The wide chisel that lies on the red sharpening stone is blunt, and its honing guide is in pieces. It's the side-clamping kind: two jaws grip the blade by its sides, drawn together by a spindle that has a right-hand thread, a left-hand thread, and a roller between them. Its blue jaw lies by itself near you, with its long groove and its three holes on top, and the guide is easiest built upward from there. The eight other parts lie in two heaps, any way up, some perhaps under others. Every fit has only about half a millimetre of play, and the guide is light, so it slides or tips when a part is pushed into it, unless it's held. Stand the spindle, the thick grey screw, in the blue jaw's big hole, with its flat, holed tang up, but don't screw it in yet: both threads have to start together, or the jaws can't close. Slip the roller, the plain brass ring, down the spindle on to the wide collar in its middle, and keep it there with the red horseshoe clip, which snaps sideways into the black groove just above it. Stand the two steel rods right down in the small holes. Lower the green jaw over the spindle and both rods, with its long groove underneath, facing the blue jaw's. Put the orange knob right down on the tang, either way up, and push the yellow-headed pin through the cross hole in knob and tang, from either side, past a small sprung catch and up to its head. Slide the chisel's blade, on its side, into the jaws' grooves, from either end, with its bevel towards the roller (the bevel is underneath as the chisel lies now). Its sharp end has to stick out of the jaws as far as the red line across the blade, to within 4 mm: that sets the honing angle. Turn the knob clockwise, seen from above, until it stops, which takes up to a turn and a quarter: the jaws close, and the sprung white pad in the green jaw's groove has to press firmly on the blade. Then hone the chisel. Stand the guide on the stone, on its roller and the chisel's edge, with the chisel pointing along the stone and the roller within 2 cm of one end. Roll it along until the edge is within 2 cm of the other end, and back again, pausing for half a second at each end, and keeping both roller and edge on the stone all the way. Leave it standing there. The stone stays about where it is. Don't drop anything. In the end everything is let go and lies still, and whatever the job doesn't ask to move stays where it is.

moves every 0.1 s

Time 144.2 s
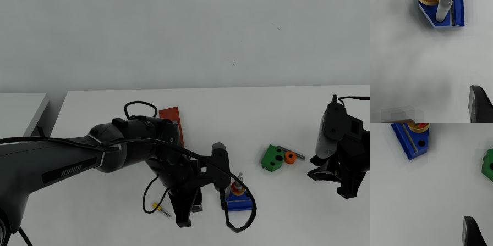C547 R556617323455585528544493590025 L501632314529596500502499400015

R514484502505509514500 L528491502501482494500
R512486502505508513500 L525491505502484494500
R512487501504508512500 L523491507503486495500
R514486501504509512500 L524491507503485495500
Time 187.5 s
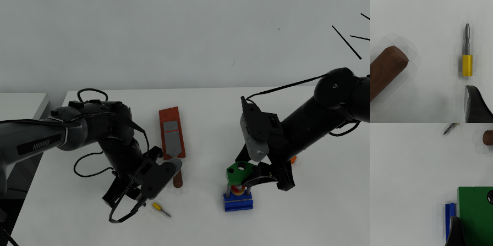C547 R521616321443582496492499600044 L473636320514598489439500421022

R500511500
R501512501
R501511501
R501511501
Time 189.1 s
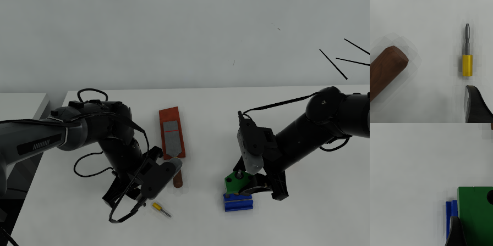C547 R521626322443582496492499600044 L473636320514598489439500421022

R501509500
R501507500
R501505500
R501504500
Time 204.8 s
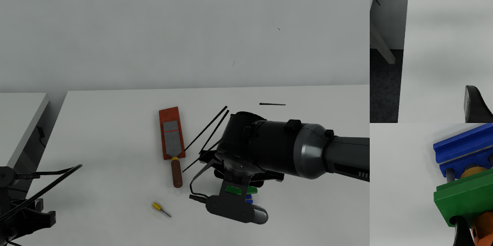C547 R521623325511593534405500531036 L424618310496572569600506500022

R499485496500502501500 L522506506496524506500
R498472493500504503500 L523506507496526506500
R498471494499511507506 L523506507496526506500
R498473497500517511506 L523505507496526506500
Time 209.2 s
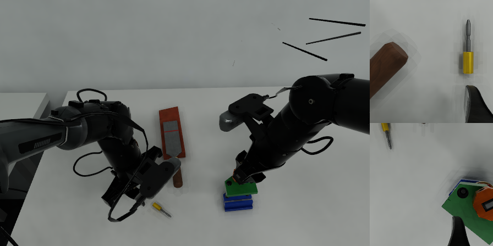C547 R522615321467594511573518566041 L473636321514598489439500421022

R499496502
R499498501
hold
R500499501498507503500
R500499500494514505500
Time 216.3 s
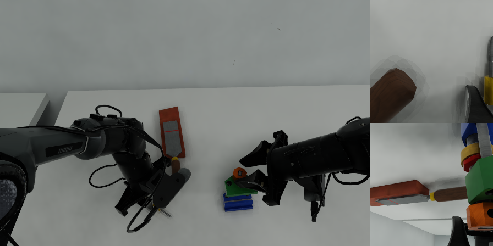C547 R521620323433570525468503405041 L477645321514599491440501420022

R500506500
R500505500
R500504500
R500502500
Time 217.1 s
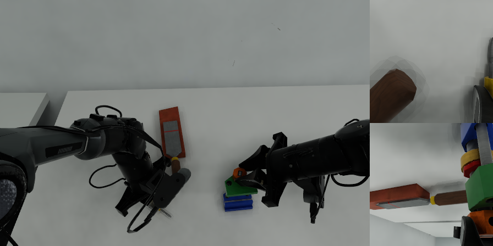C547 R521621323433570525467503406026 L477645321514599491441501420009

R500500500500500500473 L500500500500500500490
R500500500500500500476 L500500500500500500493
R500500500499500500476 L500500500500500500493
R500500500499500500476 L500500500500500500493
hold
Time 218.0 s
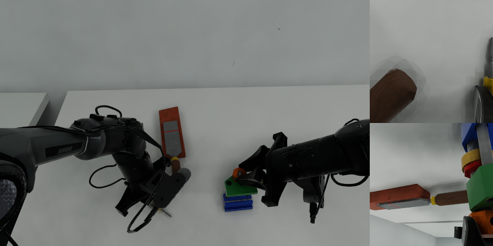C547 R521621324433570525467502406025 L477645321514599491441501420008

L501469500
L509451502502498498493
L517438506504496496493
L526448512506493494493
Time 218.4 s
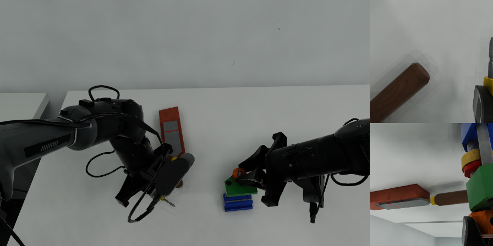C547 R521621324433570525467502406025 L481632321517598493444504417008

L533463515508490493493
L534476516508489492493
L537482517509488491493
L536484520509489491493
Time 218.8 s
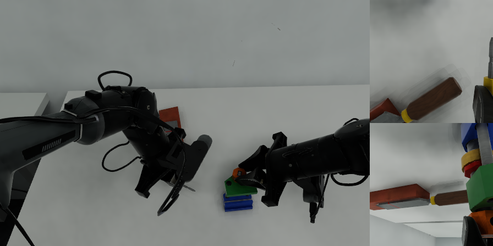C547 R521621324433570525467502406025 L491626325524597501454512412008

L533486519509490492493
L527488517507492493493
L522492513506493494493
L519494510505495495493
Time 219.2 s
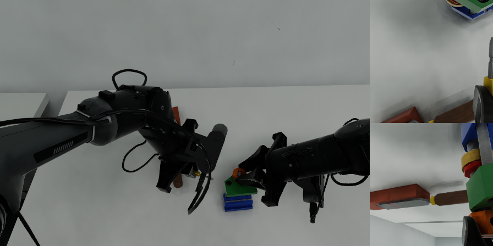C547 R521621324433570525467502406025 L499624328529595510463521410008

L517495509504496496493
L515495508503497497493
L513494507503497497493
L512494507504498497493
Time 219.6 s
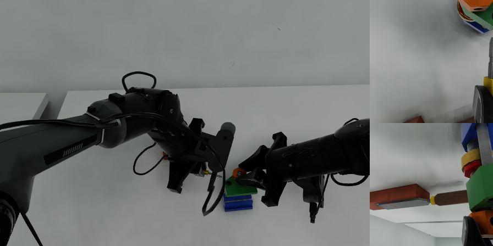C547 R521621324433570525467502406025 L503624329531594512466523409008

L512494507504498498493
L511495508504498498493
L508495507503499498493
L504494507503500499493
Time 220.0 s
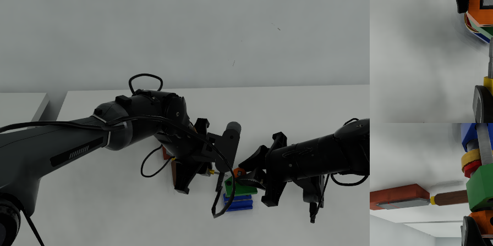C547 R521621324433570525467502406025 L506624329533594513468524408008

L502494507503500500493
L502494507503500500493
L502494506
L501495506
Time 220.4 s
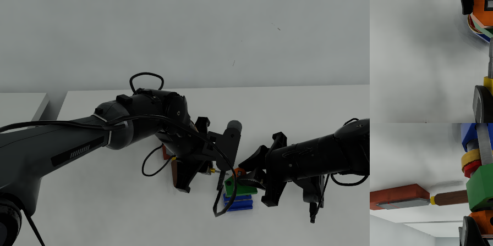C547 R521621324433570525467502406025 L506624330533593514469525408008

L501496505
L500497503
L500498502
hold
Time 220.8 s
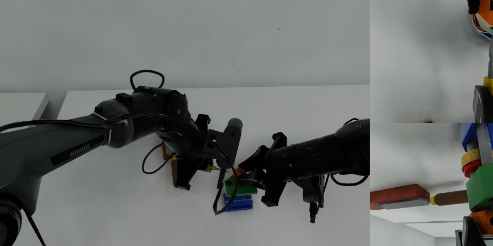C547 R521621324433570525467502406025 L506623331533593516468526409008

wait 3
L500500498
L500499497
L502500496
L503500496
L502500497
L501500497
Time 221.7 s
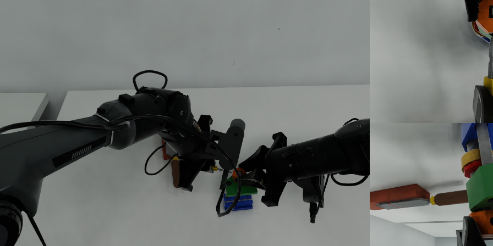C547 R521621324433570525467502406025 L507623330533593516469527409008

hold
hold
hold
hold
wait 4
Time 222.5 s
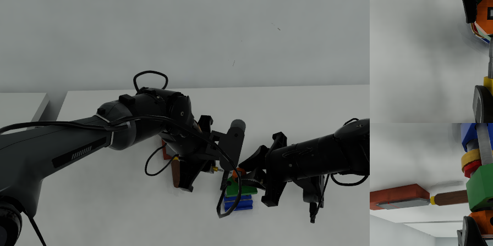C547 R521621324433570525467502406025 L507623330533593516469527409008

hold
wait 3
L501499500500500501493
L502499500
L503499499
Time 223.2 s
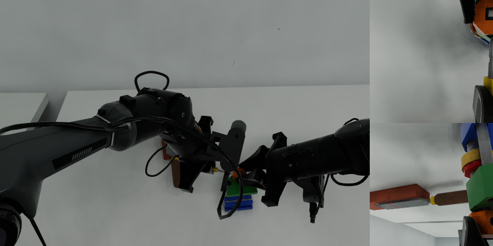C547 R521621324433570525467502406025 L507623329532593516468527409008

L505499499
L507500499
L506500500
L505500500
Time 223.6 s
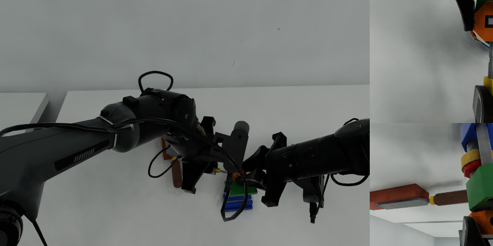C547 R521621323433570524468502405025 L508623329532593516469527409008

L503500501
L503500501
L503500501
L503500501
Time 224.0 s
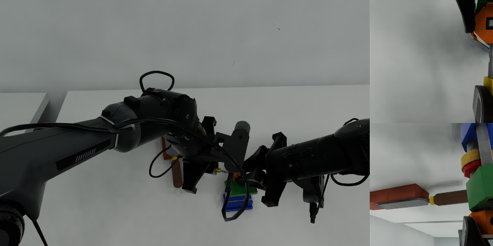C547 R521621323433570524468502405025 L509623329532593516468527409008

L502500501
hold
hold
hold
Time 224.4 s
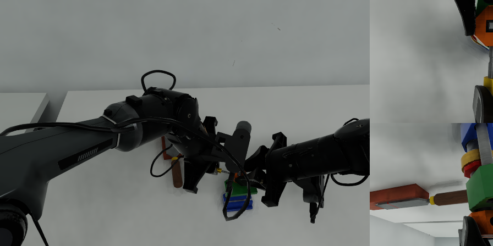C547 R521621323433570525468502405025 L509623329532594516468526409008

hold
L503500499
L506500498
L506500498
L506500498
L506500498
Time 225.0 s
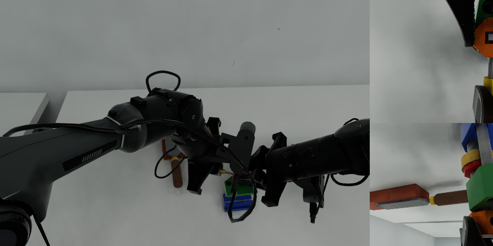C547 R521621323433570525468502405025 L511623328532593516468526409008

L505500498
L506500498
L507500497
L506500497
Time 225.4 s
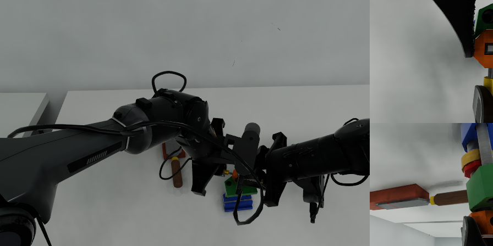C547 R521621323433570525468502405025 L513623328532593516468526409008

L507500497
L508500497
L507500497
L507500497
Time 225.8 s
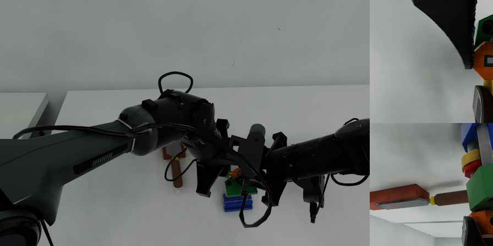C547 R521621323433570525468502405025 L515623327532593516468526409008

L507500496
L507500496
L510500495
L512500494
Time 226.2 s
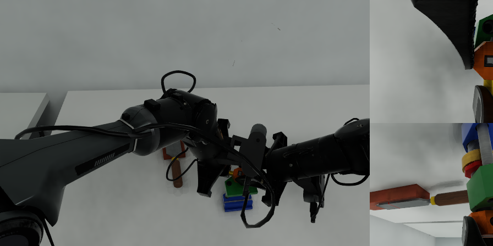C547 R521621324433570525467502406025 L515623327530594516468526409008

L513500493
L512501493
L512501493
L509501495
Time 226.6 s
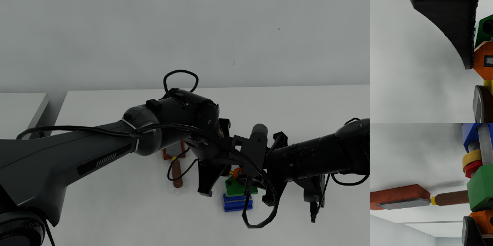C547 R521621324433570525467502406025 L515623327530594517468526409008

L506500496
L505500497
L502501498
L500501499
L499501500
hold
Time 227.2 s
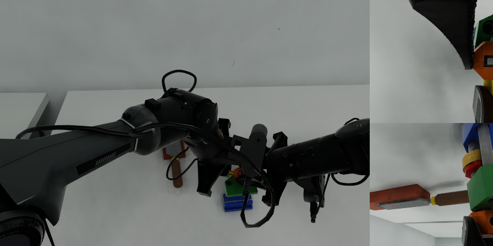C547 R521621324433570525467502406025 L515623327530594516467526409008

hold
hold
hold
hold
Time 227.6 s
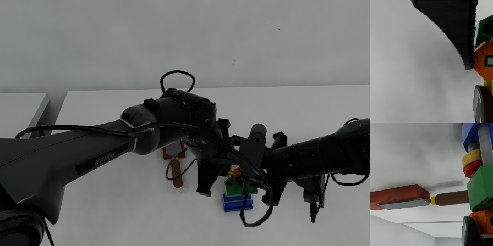C547 R521621324433570525467502406025 L515623327531594516468526409008

hold
hold
hold
hold
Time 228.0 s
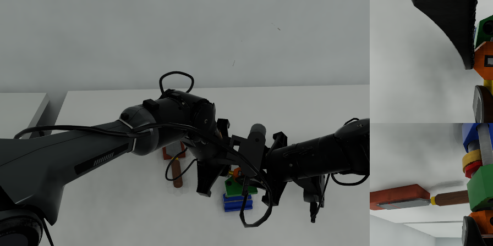C547 R521621324433570525467502406025 L515623327532593516468527409008

R499500499500500500514 L500500499500500500514
R499500499500500500511 L500500499500500500511
R500500500500500500509 L500500499500500500508
R502500501
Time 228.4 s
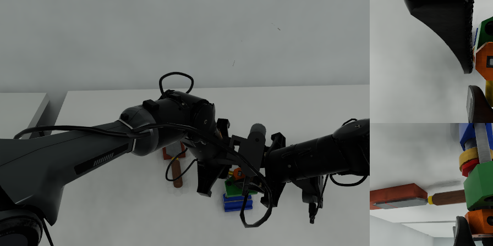C547 R520621323433570524468502405035 L515623327532593517468527409018

R502500502
R502500501
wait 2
R507487499501499499500 L496487496500499500500
R512474497501497498500 L493474493500497500500
R510475496504489495540 L490477495501490500521
R505481497507482494540 L488488499502483499521
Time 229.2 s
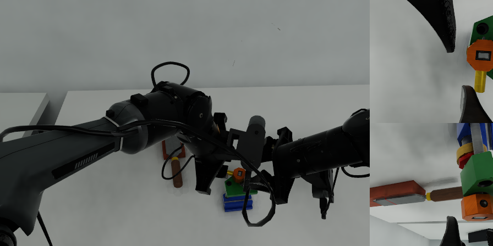C547 R523617322435573521474504404059 L513616326532593519475528407033

R501490497508478492529 L487500503503478498511
R499494497509477492509 L487505506504476497500
R499498498509476491500 L489504508505476495500
R499500498508475491500 L490502509505476493500
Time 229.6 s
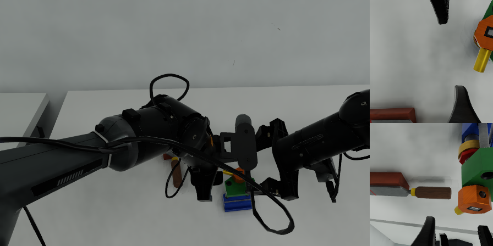C547 R523615322437577512498514401077 L509618326529591529500530405038

R498500498508475490500 L490502510505477492500
R498499497508475490500 L490502510505477490500
R498499497508475490500 L489502509505478489500
R499500498509475491500 L489501509504478488500
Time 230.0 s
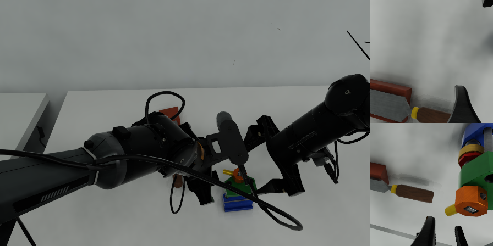C547 R523616321444583503525520405077 L505620327528587540528532410038

R499500498509475491500 L490501509503479487500
R499500498509475491500 L490501510503479486500
R499500498508475490500 L490501510502480485500
R499499498508475490500 L489501510502481484500
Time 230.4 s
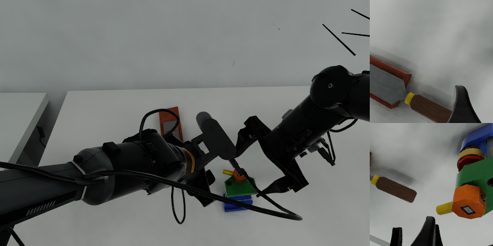C547 R523616320453588496550524417077 L502621328530583548553527419038

R499499498508475490500 L489501510501481483500
R499499499508475490500 L489501509500482483500
R499500499508476490500 L490501509499483482500
R499500499509476491500 L490500509498483482500
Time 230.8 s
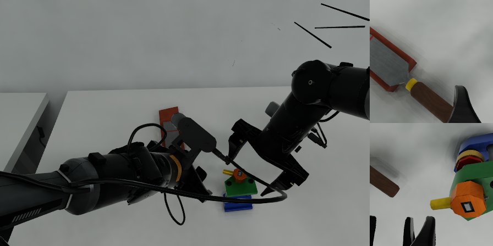C547 R523617319464593493572523435077 L498622330534578553572515433038

R500500499509475491500 L491501508497484481500
R500499500509475491500 L491501508496484481500
R500499501508475490500 L491501507495485481500
R500499501508475490500 L491501507495485481500
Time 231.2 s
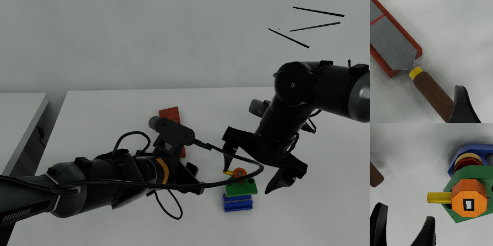C547 R523618319475597492588519457077 L494624331539574556584496447038

R500499500508476490500 L491501506493485481500
R500498500509476490500 L491501506492485480500
R499498501509475490500 L491501506491486480500
R499498502509475490500 L492501505491488481500
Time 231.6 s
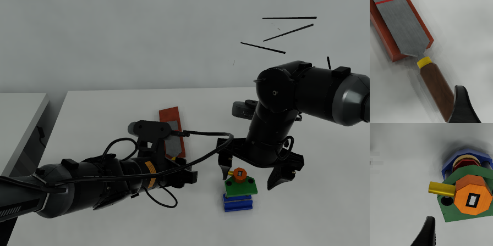C547 R523618318487599496598512483077 L491625333543570557590473465038

R499498502508475490500 L492503505491488482500
R500498502508476490500 L492505504490488482500
R500498502506483494500 L492508504489488482500
R499497502504490497500 L492511503488488482500
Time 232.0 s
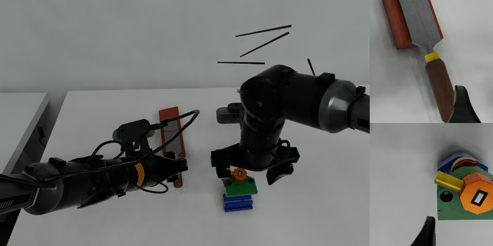C547 R523618318496600500600504505077 L488625334549566557586452483038

R499497502502496499500 L492513502488490483500
R499497502502498499500 L493513502489491485500
R499497502 L494512501491493488500
R498497501 L495511501492494490500
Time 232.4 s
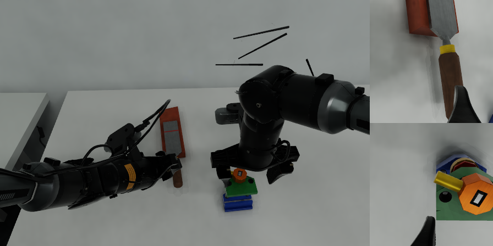C547 R523618318498600501600502507077 L486628334553564555578437499038

R498497501 L495510501493495492500
R499498501 L495511501494495492500
R499498501 L495511500494496492500
L497509500495497494500
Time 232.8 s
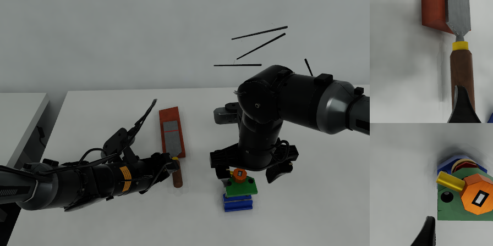C547 R523618319498600502600502508077 L485631335555563554572431507038

L498506501497498496500
L499504500
L499504500
L499503501
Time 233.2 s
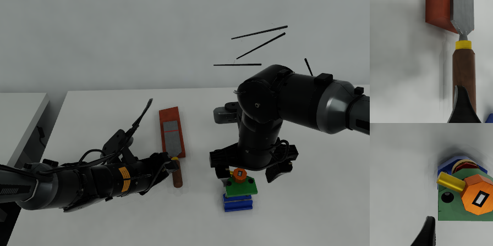C547 R523618319498600502600502508077 L485632335556563554570429510038

L499503501
L499503501
hold
hold
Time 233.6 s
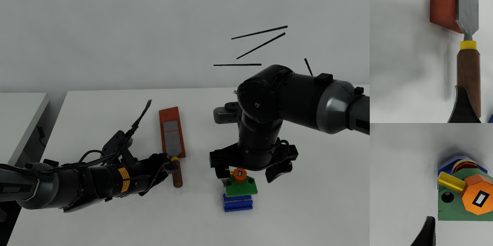C547 R523618319498600502600502508077 L484632335556563554570429510038

hold
hold
R496507505 L501505507
R493513509499500498500 L501509513
R492516510 L502509516
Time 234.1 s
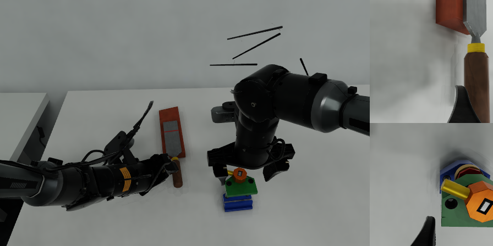C547 R521619320498600502600502509077 L484635336556564553570430510038

R495519506 L505507513
R499518502 L508506508
R500516501 L510505505
R500513501 L508502504
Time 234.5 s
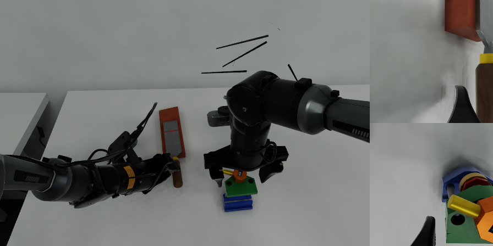C547 R521623321499600501600501509077 L485638338555564553571430510038

R501514500499500498500 L509501504
R502515500 L509501504
R502516500 L510502503
R502516500498501499500 L510503503
